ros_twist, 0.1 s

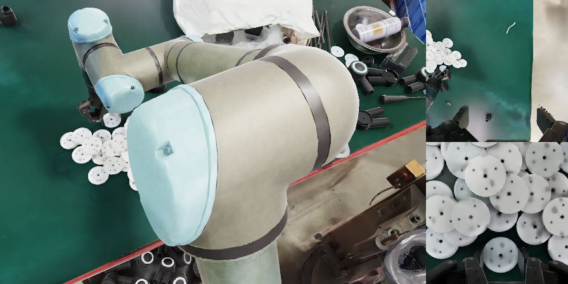R 604 20 12, 0 0 -100, -28 96 0, 46. L 372 322 447, 51 0 -86, -2 100 -1, 87. Camera 82 7 781, 44 -26 -86, -28 -95 14

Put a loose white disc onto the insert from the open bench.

right_twist: {linear: {x: 0.002, y: 0.001, z: 0.026}, angular: {x: 0.00, y: 0.00, z: 0.00}}
right_gripper: {position: 0.038}
left_twist: {linear: {x: 0.000, y: 0.000, z: 0.000}, angular: {x: 0.00, y: 0.00, z: 0.00}}
left_gripper: {position: 0.087}
